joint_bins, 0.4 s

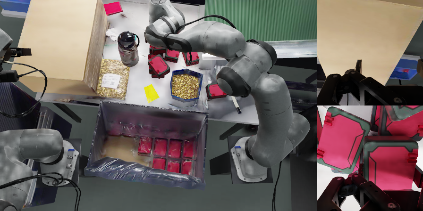R joints 39 41 0 -84 0 124 32, 561 -27 114, 0 0 -100, -13 99 0, 74. L joints 2 -63 9 -160 5 126 6, 353 533 401, 48 0 -88, -1 100 -1, 88. Camera -150 1 1292, 30 -2 -96, -2 -100 1

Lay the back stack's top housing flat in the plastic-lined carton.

128 121 128 129 128 120 128 91 128 128 128 128 128 128 128 255
